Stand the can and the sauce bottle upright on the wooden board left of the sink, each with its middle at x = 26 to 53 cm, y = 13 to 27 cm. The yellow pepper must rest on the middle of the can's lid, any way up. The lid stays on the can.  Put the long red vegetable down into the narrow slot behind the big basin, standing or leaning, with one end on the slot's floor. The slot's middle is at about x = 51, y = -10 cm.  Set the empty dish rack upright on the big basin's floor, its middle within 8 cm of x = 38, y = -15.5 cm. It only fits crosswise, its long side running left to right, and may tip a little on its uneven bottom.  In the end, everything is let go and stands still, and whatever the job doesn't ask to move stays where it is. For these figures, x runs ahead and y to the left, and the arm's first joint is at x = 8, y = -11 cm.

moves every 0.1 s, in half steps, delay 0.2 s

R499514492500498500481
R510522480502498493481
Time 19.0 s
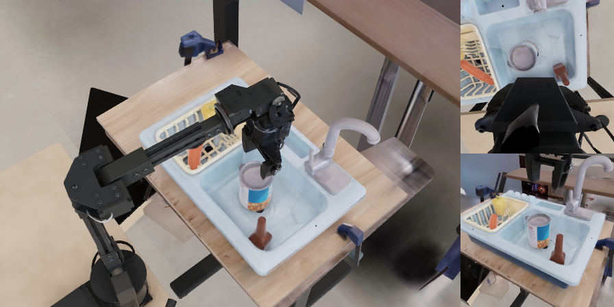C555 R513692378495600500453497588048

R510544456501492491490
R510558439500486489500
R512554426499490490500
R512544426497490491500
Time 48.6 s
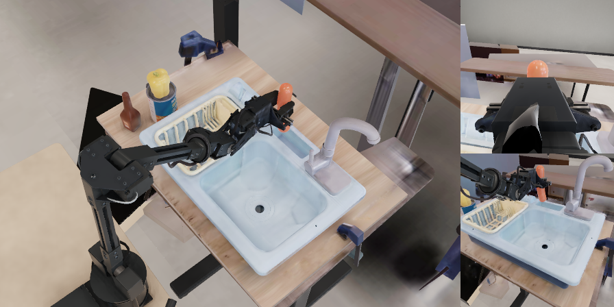C555 R525702423570512570429504570024

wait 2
R500508500
R500518500503500501490
R500540500503502503490
R499558498502502506490
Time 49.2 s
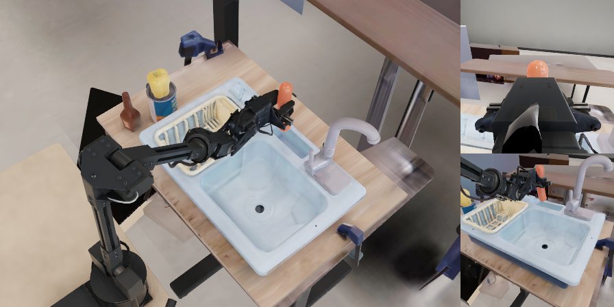C555 R526702423570510571429504570024

R499560498503500508490
R499550498505500507490
R501536497
R499524498
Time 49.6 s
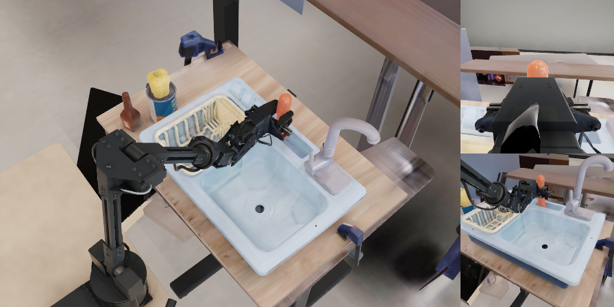C555 R526710423570509571429500570024

R499512498
R499506498
R497504499
R498506501
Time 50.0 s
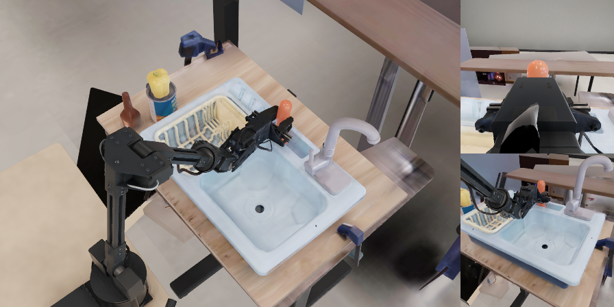C555 R526713423570509571429499570024

R498506501
R499504498
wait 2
R494500496501500502514
R490500489501500502513
R476492481497500503510
R465484474494500506500
R459462487488496519500
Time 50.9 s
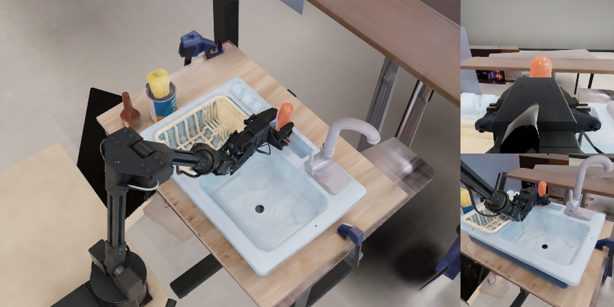C555 R525715421570511570429498571035

R459452498480496533500
R458458508474496541500
R452468521471494549500
R451474524465494551500
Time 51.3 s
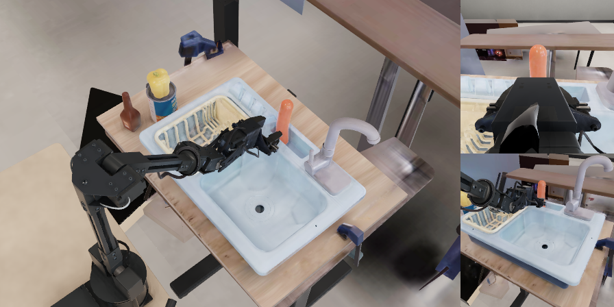C555 R519715416565538566430495571035

R451480524460498550500
R454484525457496545500
R452490526455498548500
R451512524451500547500
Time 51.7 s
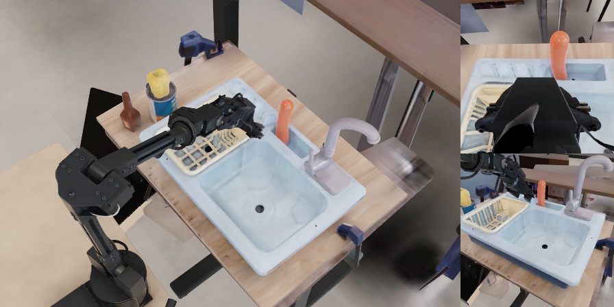C555 R510713420542576550433489573035

R450526526450500543500
R456534524453500536500
R461536522459500529500
R472528516473500520500
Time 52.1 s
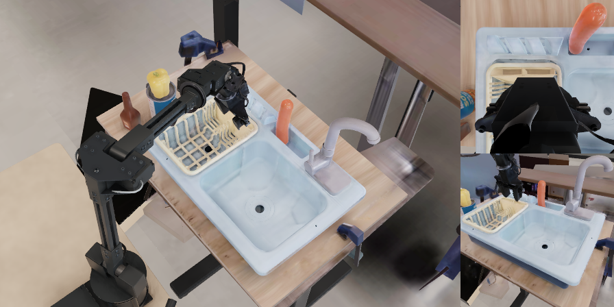C555 R502716423514597518437495577035

R483516512485500512500
R490504508496500506500
R494498506
R494496506
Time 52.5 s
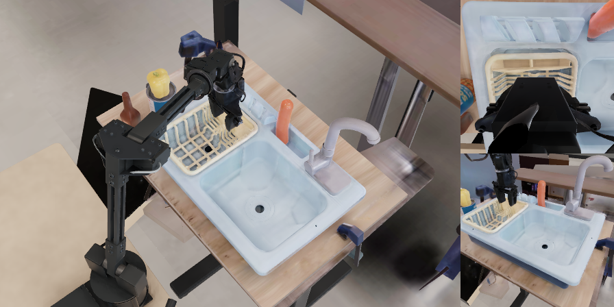C555 R498721425502600500438501578035

R493496505
R493496505
R496496506
R497496503
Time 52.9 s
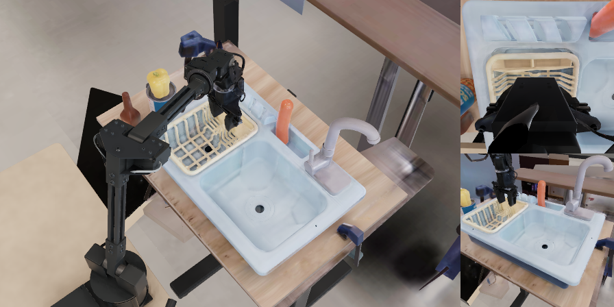C555 R498721425502600500438501578035

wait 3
R501508497
R501518497
R502534499
R503548497
R502550495497498503500
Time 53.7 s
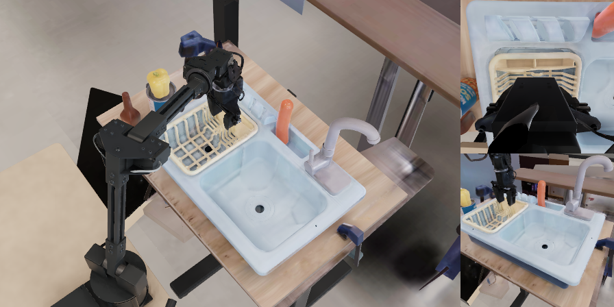C555 R497722426502600501438500578035

R502544495
R505530496
R502520495
R502514495498500501465
